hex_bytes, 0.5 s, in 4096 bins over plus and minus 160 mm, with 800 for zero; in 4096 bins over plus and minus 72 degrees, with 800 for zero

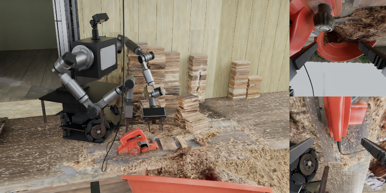R -119 767 1547, -12 99 -1, 13 1 -99, 92. L 75 817 1597, 9 46 -88, 99 -1 10, 77. Camera 951, 0 34 94, 100 0 0

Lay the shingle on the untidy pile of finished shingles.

8077FF7DE7FF8038000027C18327FA7FD7EF814014
